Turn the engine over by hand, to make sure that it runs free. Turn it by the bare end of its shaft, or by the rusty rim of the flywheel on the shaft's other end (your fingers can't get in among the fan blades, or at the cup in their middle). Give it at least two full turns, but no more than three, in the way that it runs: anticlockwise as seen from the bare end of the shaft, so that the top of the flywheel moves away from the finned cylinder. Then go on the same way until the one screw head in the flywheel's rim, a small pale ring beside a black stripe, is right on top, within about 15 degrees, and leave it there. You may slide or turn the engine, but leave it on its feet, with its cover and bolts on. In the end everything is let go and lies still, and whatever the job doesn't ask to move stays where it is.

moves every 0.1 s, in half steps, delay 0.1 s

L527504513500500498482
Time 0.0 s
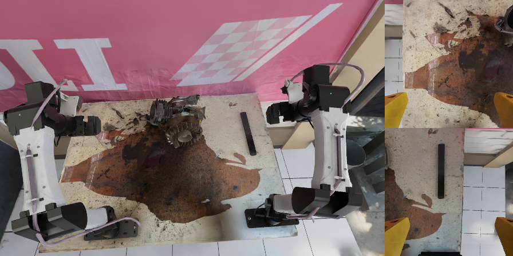C555 R577652366498589545600498509094 L404652357499589546600500502094

L554508525498498496482
L571512535497496494492
L546510528498490496500
L541510530500486496482
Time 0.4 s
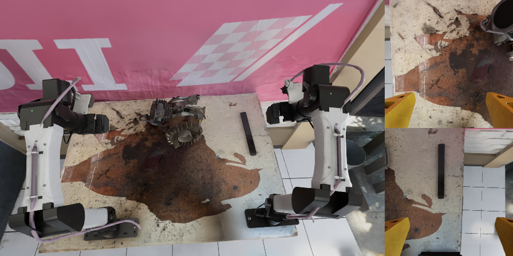C555 R577652366498589545600498509094 L415654361504590544600497498077

L549510531500486496482
L565516536499488494491
L542514528498488496500
L541512530500488496482
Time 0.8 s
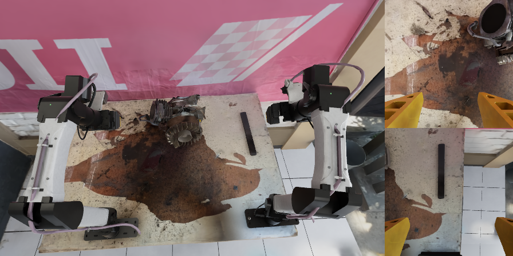C555 R577652366498589545600498509094 L425656365506590543600493500059

L549512533502488496482
L567516538500490496492
L568520541498488496482
L568518543501488494482
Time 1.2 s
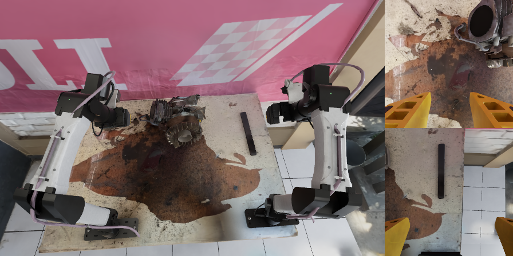C555 R577652366498589545600498509094 L436661369507591540600491502032

L566510544505488494491
L566504544507488493484
L568504547509488493484
L568506547507488493494
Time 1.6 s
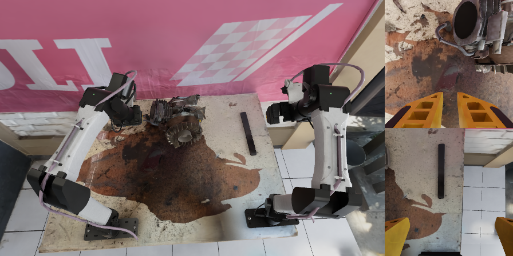C555 R577652366498589545600498509094 L448666375510592538599488504006

L568510545507488493494
L568512547507488493494
L564510542507490493500
L545500534507492495500
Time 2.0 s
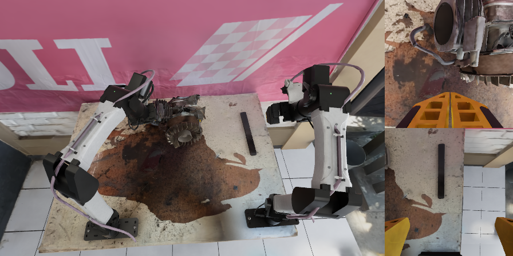C555 R577652366498589545600498509094 L458671380511592537599485507000

L537496530507492495500
L533492531509492495500
L535494529509494495500
L532496527508496497500
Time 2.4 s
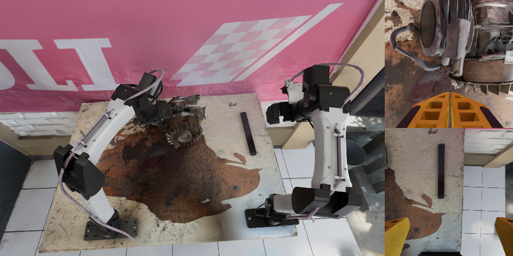C555 R577652366498589545600498509094 L464674383513592537598482510000

L526494525508496497500
L524490524508496497500
L522490522508496499500
L522490522508496499500
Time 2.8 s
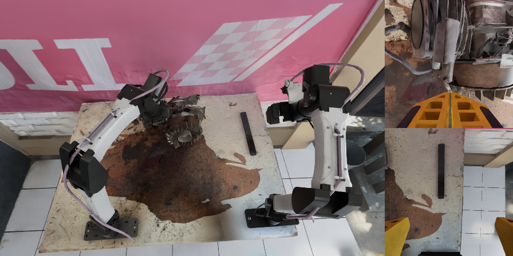C555 R577652366498589545600498509094 L467676384513592536598481511000

L522490522508498499500
L520488524508498499500
L514486521510498499500
L510484517510498499500
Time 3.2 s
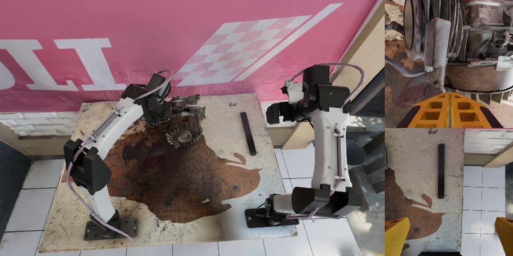C555 R577652366498589545600498509094 L470677386514592536598481511000

L509482515508498499500
L507484513508498501500
L507484513508498501500
L507484513508498501500
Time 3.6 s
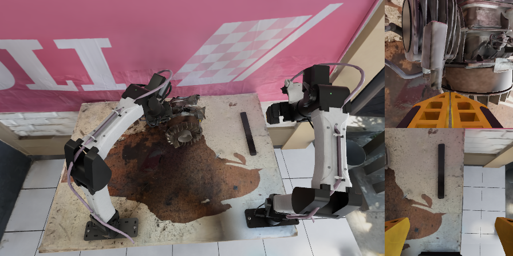C555 R577652366498589545600498509094 L470676386514592537597480511000

L505488511506498501500
L501492508
L499496506
hold
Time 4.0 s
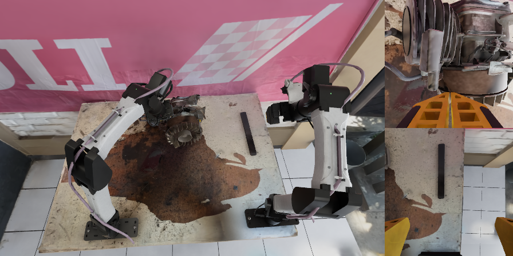C555 R577652366498589545600498509094 L470675387513591540597481512000

hold
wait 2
L510522501499500508500
L520542500498500520500
L526558498496500526500
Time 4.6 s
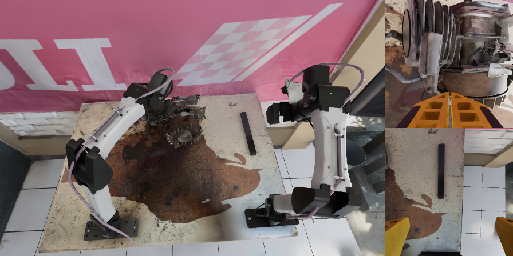C555 R577652366498589545600498509094 L472677388511591540598484511000

L522558500497500528500
L510548499500498522500
L502538498501496514500
L516514502502496502500
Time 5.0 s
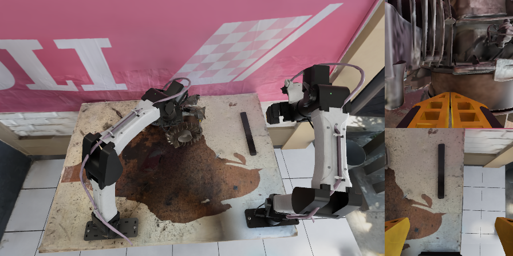C555 R577652366498589545600498509094 L477685388502592538599494510000

L530504501499496494500
L546500502499498488500
L560496504498500484500
L566502500496502482500
